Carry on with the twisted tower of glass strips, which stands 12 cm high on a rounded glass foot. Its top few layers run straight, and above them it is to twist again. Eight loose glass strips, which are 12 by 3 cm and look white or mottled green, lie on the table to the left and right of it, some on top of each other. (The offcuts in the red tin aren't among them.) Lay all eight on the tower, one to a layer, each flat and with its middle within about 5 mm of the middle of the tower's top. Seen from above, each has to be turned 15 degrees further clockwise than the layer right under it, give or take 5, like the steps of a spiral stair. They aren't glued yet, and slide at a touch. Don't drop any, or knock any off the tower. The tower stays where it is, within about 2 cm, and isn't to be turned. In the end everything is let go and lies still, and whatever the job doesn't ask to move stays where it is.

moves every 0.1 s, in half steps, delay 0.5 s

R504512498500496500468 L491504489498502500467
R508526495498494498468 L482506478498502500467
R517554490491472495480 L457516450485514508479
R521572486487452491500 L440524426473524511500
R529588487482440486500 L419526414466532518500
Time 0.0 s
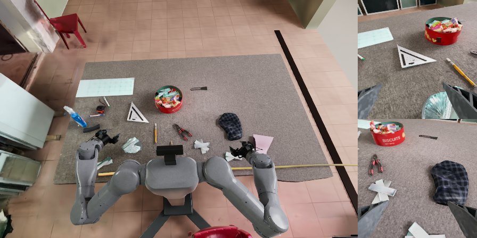C561 R584789360468562571592502539082e586716247 L383784381527558577594503465083e384741256

R527596487482434484500 L414528404464536522500
R525598491486432481500 L412528405464536524500
R523596494488432479500 L416528406464534524500
R516584496490444481500 L428524421472528521500
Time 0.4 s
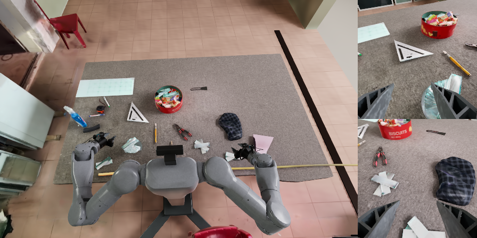C561 R587798357458566562583501556051e592717256 L376787372533566568589502455050e381736256

R510572501492454483500 L439518434480522516500
R504552500495472490500 L461512456491510509500
R504536498495486494500 L475508474
R503520492496496496500 L488504485
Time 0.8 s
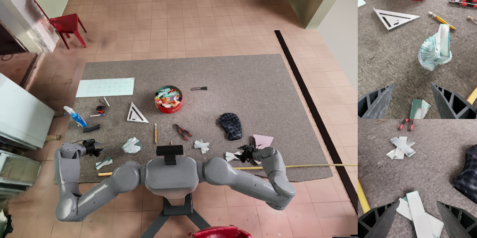C561 R591818354444577532549500587051e603716280 L360793352535585539574501432050e375725260

R501510492 L493502491
R502502496 L498500496
R500502496
R500500496
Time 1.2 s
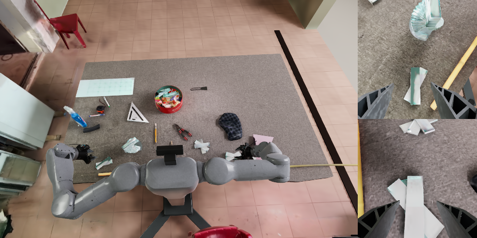C561 R592828355445581519531499595051e606713302 L352795343532590529566501425050e373721262

hold
hold
hold
hold
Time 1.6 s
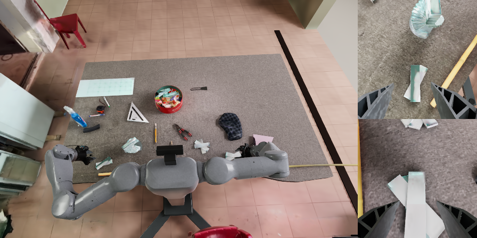C561 R592829354446582518530499595051e605713305 L351795342531590529567501426050e373721261

R498512500
R498522498
R501528492
R501526490
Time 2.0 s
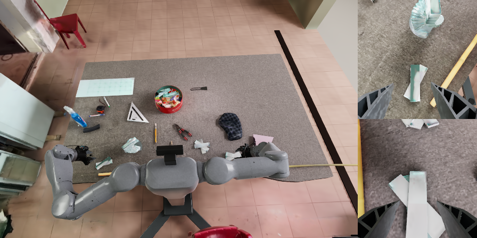C561 R592829354445582517530500595051e605713306 L351795342531590529567501426050e373721261

R501518492
R501512494
R502506498498500500460
R502502498498500500460
R502500498500498500463
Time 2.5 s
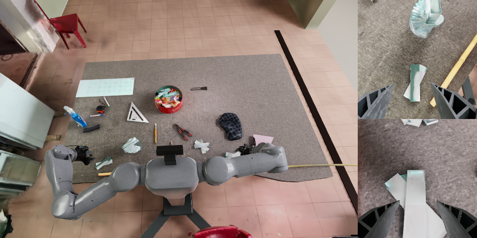C561 R592833354445582519531499595051e604713311 L351795342531590529567501426050e373721261

R502500500500500500471
R502500500500500500471
R502500500500500500471
R500500500
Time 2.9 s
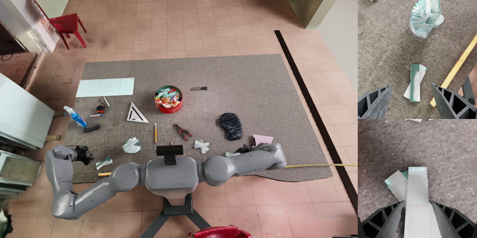C561 R592834353445582517530500595030e604714314 L351795342531590529567501426050e373721261

hold
hold
hold
R500484500
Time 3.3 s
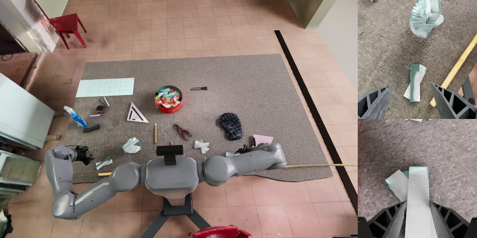C561 R592834353445582517530500595030e604714311 L351795342531590529567501426050e373721261

R500470500
R481434510
R459408514
R410412539513502507490
R379438533511496505490
R359462517504486504490
R358474511502484504490
R358478509500480502490
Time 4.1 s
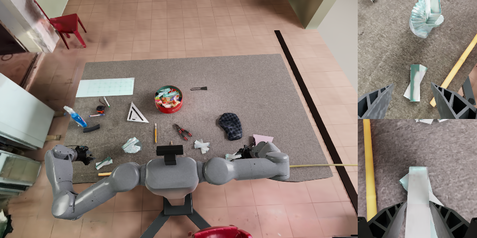C561 R589825351447584512527504596030e605714298 L351795342531590529567501426050e373721261

R358480507500480502490
R356478509500480502490
R356478507500478500490
R358478505500476500490
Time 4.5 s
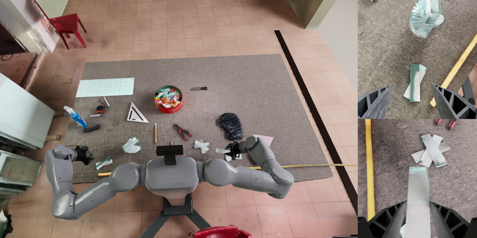C561 R564816356445582513522500598030e605717287 L351795342531590529567501426050e373721261

R360480502498476500490
R361484500498476498490
R360484502500476498490
R357484501500476500490
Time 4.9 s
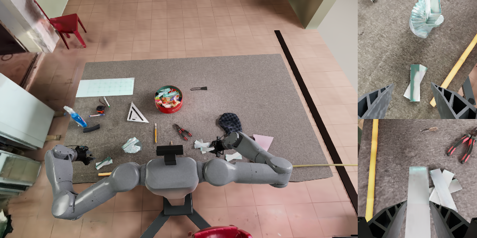C561 R537812359443582507511499599030e605713302 L351795342531590529567501426050e373721261

R357482499500476500490
R360484502500478500490
R358484505500478500490
R358484505500480500490
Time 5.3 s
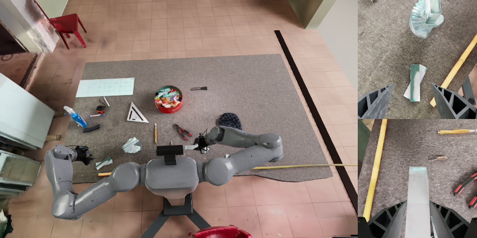C561 R509808362443582499498500600030e597707328 L351795342531590529567501426050e373721261

R358482507500480500490
R358482507500480500490
R356482507502480500490
R356484505502480500490
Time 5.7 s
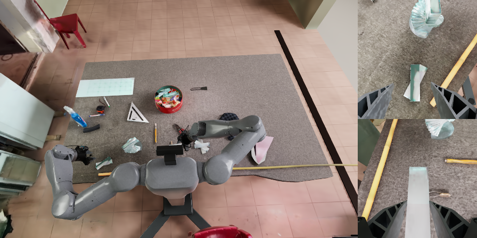C561 R482804363443582491485500599030e580707350 L351795342531590529567501426050e373721261

R356486505500480500490
R356490507500480500490
R354492507500482500490
R356494507502484502490
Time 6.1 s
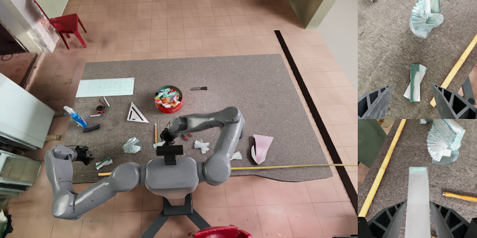C561 R454800365445582484473500596030e557709363 L351795342531590529567501426050e373721261

R356494505502486502490
R384510502500492500490
R405526500
R451536497
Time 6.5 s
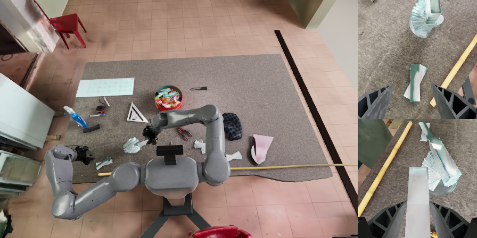C561 R427798368448582477461501592030e530713366 L351795342531590529567501426050e373721261

R481534494
R500522498
R502510502
hold
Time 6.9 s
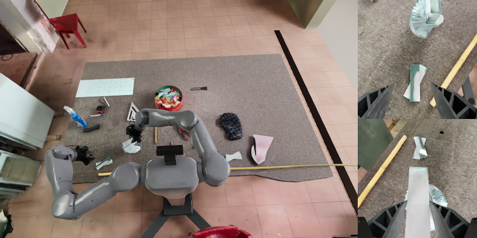C561 R404799370449582474455500589030e507718361 L351795342531590529567501426050e373721261

hold
hold
hold
hold
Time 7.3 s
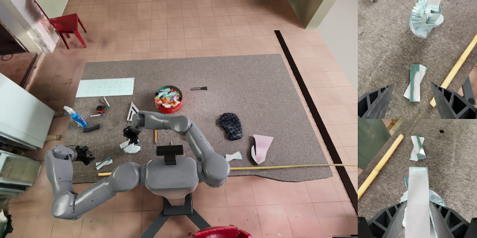C561 R401803369449582474455500589030e501722358 L351795342531590529567501426050e373721261

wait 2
R502506502
R502512504
R502516502
R500514500
R500508500
R500504500
R500502500500500500520
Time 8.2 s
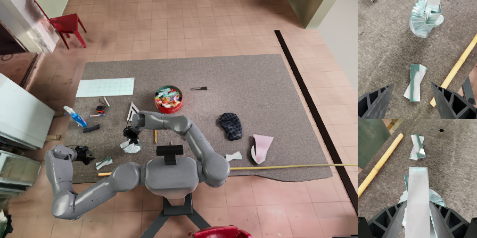C561 R402805370449582474455500589030e501723358 L351795342531590529567501426050e373721261

R500502500500500500520e506510499
R500502500500500500518e506510499
R498498498
hold
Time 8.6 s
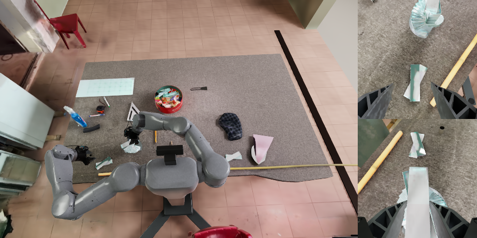C561 R402806370449582474455500589030e500724357 L351795342531590529567501426050e373721261

hold
hold
hold
hold
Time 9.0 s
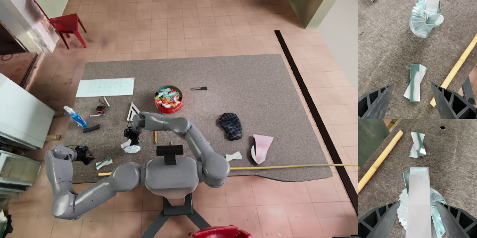C561 R402807369448582474455500589049e501725357 L351795342531590529567501426050e373721261

hold
hold
R500484500
R502468500
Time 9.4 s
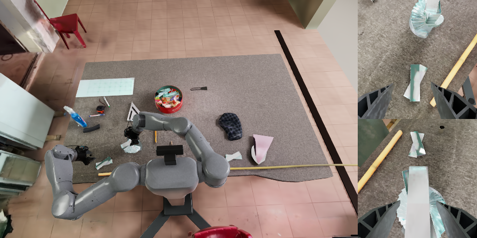C561 R402807370449582474455500589049e501725357 L351795342531590529567501426050e373721261

R542454500
R582452498
R625470501
R643488501
R655502498
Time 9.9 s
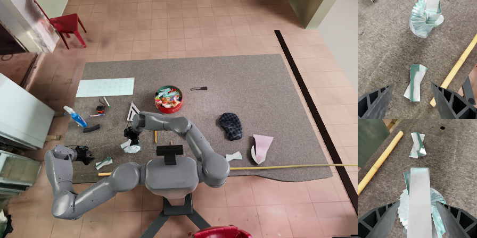C561 R402804369449582474455501589049e505723359 L351795342531590529567501426050e373721261

R654506496e649486501
R652510494e643488487
R650512495
R652516494
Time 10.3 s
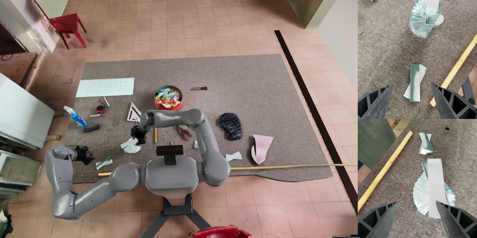C561 R422798366449582474454500589049e525716365 L351795342531590529567501426050e373721261

R650518495
R650520493
R650522493
R650522493
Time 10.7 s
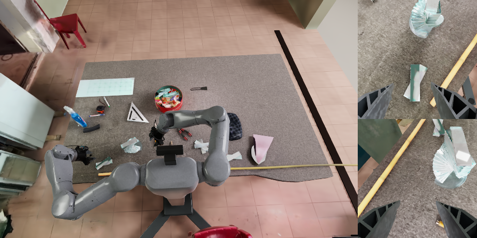C561 R452800364449582473454500589049e552713364 L351795342531590529567501426050e373721261

R648522493
R648520493
R648520493
R648522493500506500500
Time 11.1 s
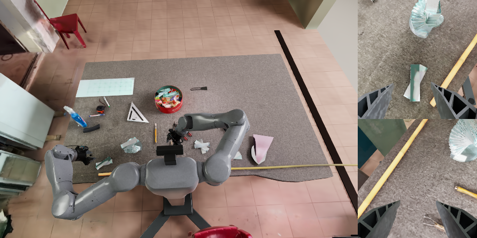C561 R481804362449582473453500588049e574710355 L351795342531590529567501426050e373721261

R648522493500506500500
R648522493500506500500
R648522493500506498500
R648524493500506498500
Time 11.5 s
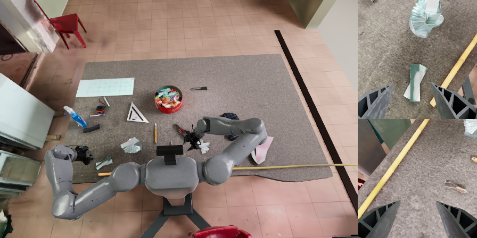C561 R510809359449582473453500588049e590709340 L351795342531590529567501426050e373721261

R648524493
R650524491
R649526487
R647528485
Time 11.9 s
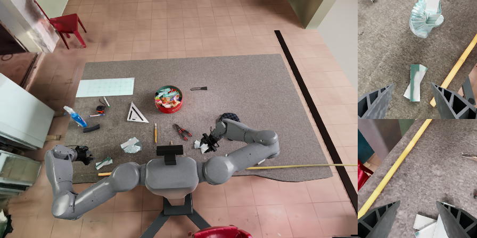C561 R538813357449582473454500589049e600709325 L351795342531590529567501426050e373721261

R643532485
R611546489
R583558489
R541552490
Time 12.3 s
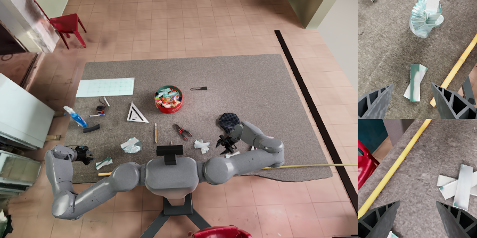C561 R567817355448581474454499589049e602711318 L351795342531590529567501426050e373721261

R517542490
R501522494e496520504
R500508496
hold
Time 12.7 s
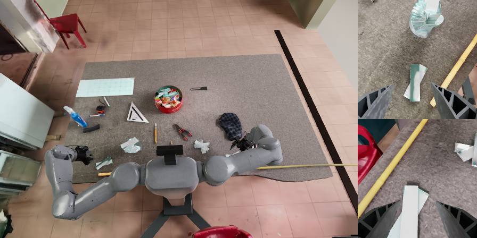C561 R589825354447582476456498590049e601715321 L351795342531590529567501426050e373721261

hold
hold
R502512500
R502526500
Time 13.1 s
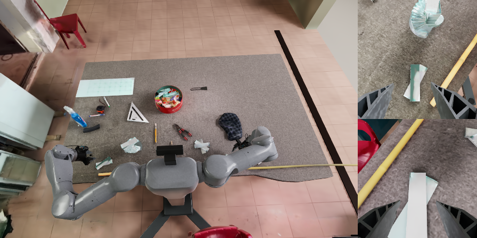C561 R591830353448582474456500590049e599719325 L351795342531590529567501426050e373721261

R500530498
R499528494
R499520494
R498512496
R498506498500500502460
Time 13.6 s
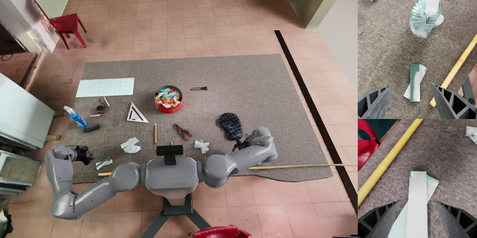C561 R592832353449582475456500590049e599721325 L351795342531590529567501426050e373721261

R498502498500500502460
R500502498500502500464
R500502498500502500471
R500500500500500500471
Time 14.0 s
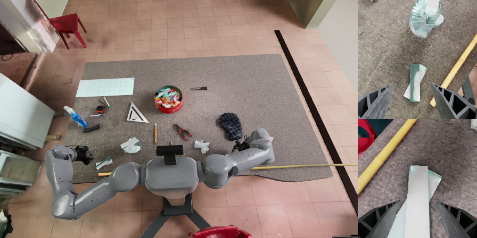C561 R592835353449582475456500590049e598726323 L351795342531590529567501426050e373721261

R500500498500500500471
hold
hold
hold
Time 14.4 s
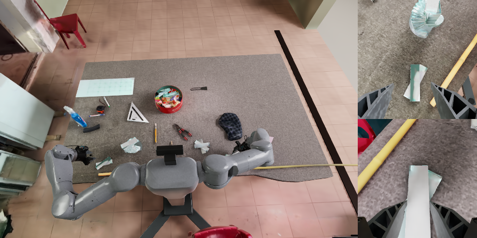C561 R592836353448582475456499590030e599727322 L351795342531590529567501426050e373721261

hold
R500486500
R500470500
R483434508
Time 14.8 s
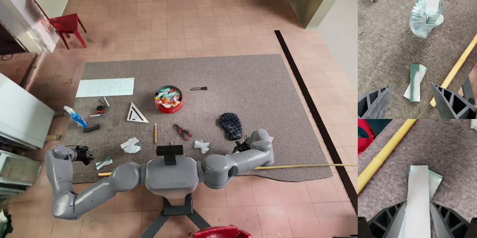C561 R592836352448582475456499590030e599726321 L351795342531590529567501426050e373721261

R463408512
R420418520
R386440522504504502490
R363458518502504504490
R363466516502504504490
R363472514502502502490
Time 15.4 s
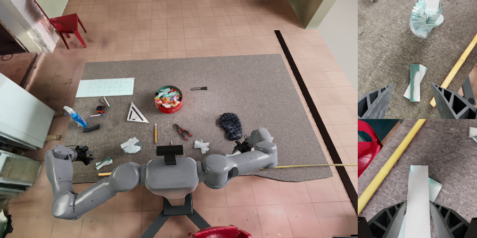C561 R588826351449582473456502590030e602721317 L351795342531590529567501426050e373721261

R361472516504502502490
R357472517504502504490
R357472515502502504490
R357472515500502502490
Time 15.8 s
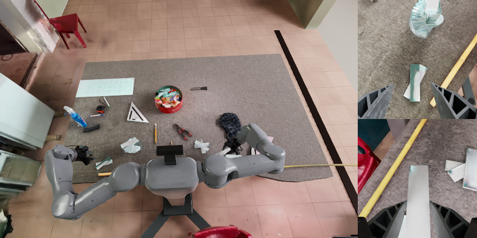C561 R564817355448582476460501592030e604716312 L351795342531590529567501426050e373721261

R357472515502502502490
R357472515502502502490
R357472513500502504490
R357472513502500504490
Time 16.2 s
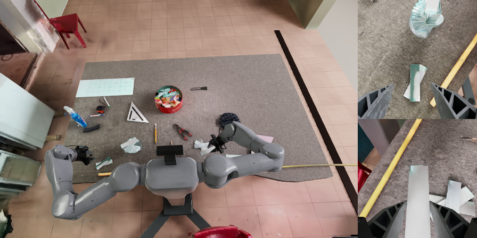C561 R537813357447582479464501593030e602717316 L351795342531590529567501426050e373721261

R356474511502500502490
R354472511502500502490
R352472511502500502490
R352474511502502502490
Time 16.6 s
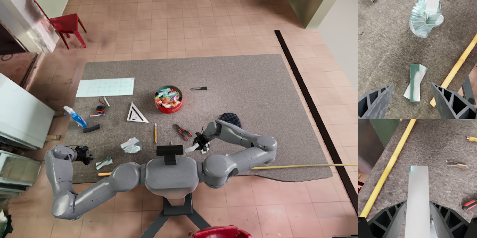C561 R510808360446582481469501595030e597720328 L351795342531590529567501426050e373721261

R354474511500502504490
R354474507500502504490
R354476509502502502490
R352476507500502502490
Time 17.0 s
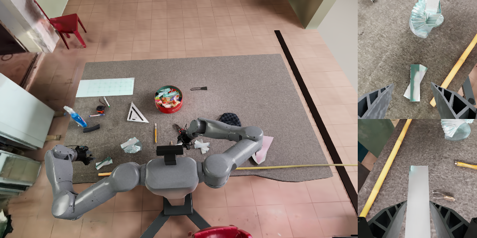C561 R483804363446583483472501596030e584725344 L351795342531590529567501426050e373721261

R352478507500502502490
R352484507500504502490
R352486505
R354488505500502502490
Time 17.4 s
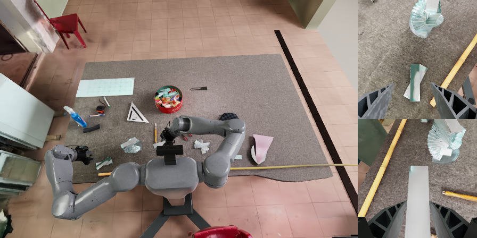C561 R455800366445582486475500597030e564730356 L351795342531590529567501426050e373721261

R354488507
R380504504
R406520502
R452532501
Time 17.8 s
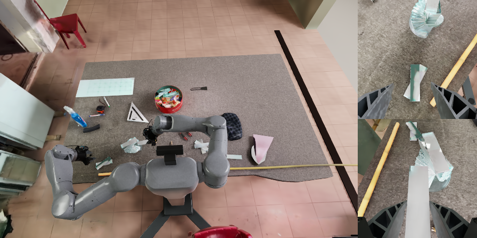C561 R428797368445582488478500598030e540733362 L351795342531590529567501426050e373721261

R481532496
R498520498
R500508500e498492502
Re498490504
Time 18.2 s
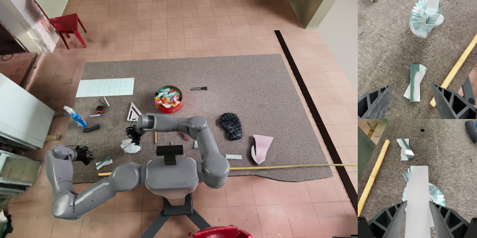C561 R405798370444582488479500598030e518734361 L351795342531590529567501426050e373721261

R501498506
R498498504
R498498504
hold
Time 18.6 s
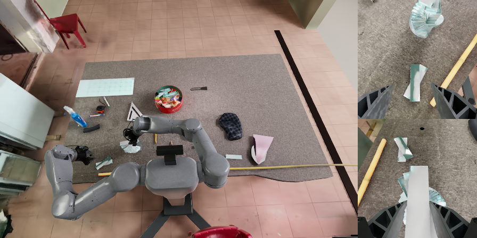C561 R402803369444582487479501598030e513735359 L351795342531590529567501426050e373721261

hold
hold
hold
hold
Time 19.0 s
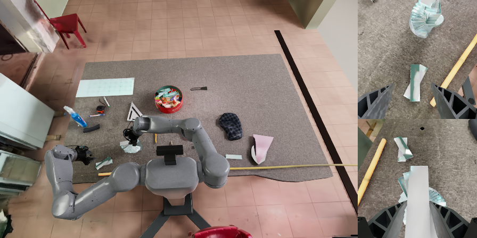C561 R402803370444582488479500598030e513734360 L351795342531590529567501426050e373721261

R500506500500502500490
R502512500
R502516498
R502516500
R502510500
R502506498
R500504498500502500521
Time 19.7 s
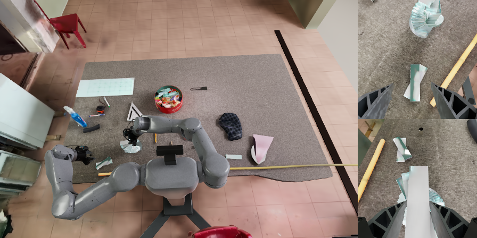C561 R402803370444582489479500598030e512734359 L351795342531590529567501426050e373721261

R500502498500502500521
R502502496498500500518
R502500500
hold
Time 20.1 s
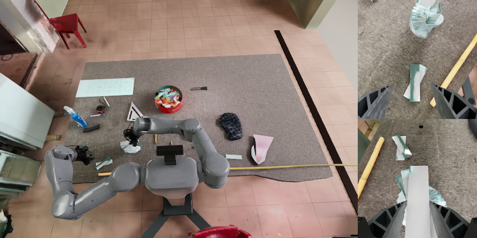C561 R402805370444582489480500598030e512735359 L351795342531590529567501426050e373721261

hold
hold
hold
hold
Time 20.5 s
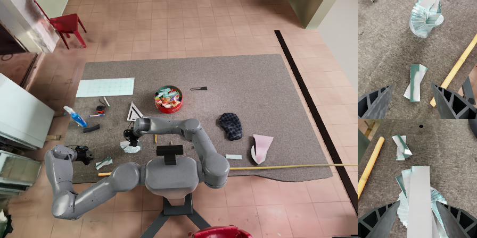C561 R402805370444582488480500598049e513735359 L351795342531590529567501426050e373721261

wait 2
R500484500
R502468500
R542456496
R584454493
R624474495502504500500
R642492495502506500500
R654506488498508500500e654484496
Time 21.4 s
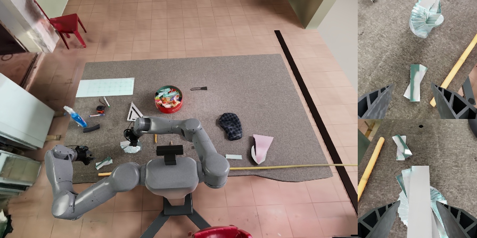C561 R403803370444582488480501598049e517735360 L351795342531590529567501426050e373721261

R654508490498508500500e651474484
R656514494502506498500
R654516492502508498500
R654522488500508498500
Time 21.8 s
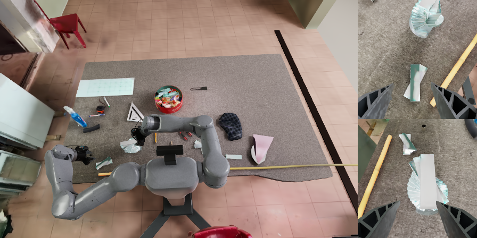C561 R423797367443582490481499598049e536732362 L351795342531590529567501426050e373721261

R654526488500508498500
R654528488500510498500
R654526488498510498500
R653524486498508498500
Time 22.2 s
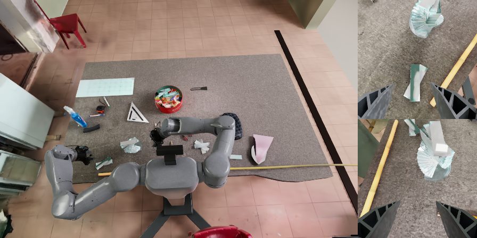C561 R452799365443582492486499599049e564729357 L351795342531590529567501426050e373721261

R652524488500510498500
R652526488500510498500
R651526486498510498500
R652526488498512498500
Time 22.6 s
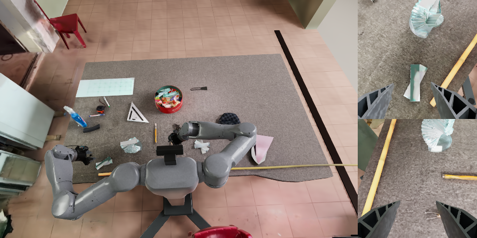C561 R481804362442582495490499600049e586724341 L351795342531590529567501426050e373721261

R652526488500512498500
R653528486498510498500
R653528484498510498500
R653528486500510498500
